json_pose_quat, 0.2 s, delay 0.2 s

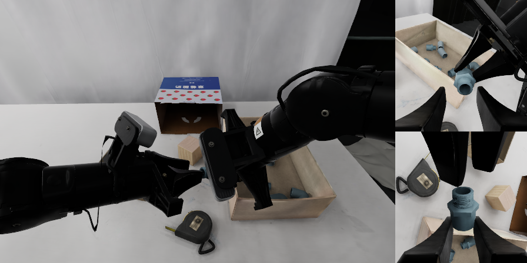R 218 -71 188, 34 38 -86, 85 27 46, 23. L 194 -8 208, 46 -80 -38, -78 -57 25, 34. Camera -33 -29 482, 77 1 -63, 1 -100 -1
{"right": {"position": [0.218, -0.071, 0.188], "rotation": [0.036, 0.544, 0.796, 0.263], "gripper": 0.023}, "left": {"position": [0.194, -0.008, 0.208], "rotation": [0.340, 0.771, -0.314, 0.438], "gripper": 0.034}}

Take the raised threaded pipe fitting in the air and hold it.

{"right": {"rotation": [0.037, 0.544, 0.796, 0.263], "gripper": 0.000}, "left": {"position": [0.201, -0.030, 0.199], "rotation": [0.340, 0.768, -0.317, 0.441]}}
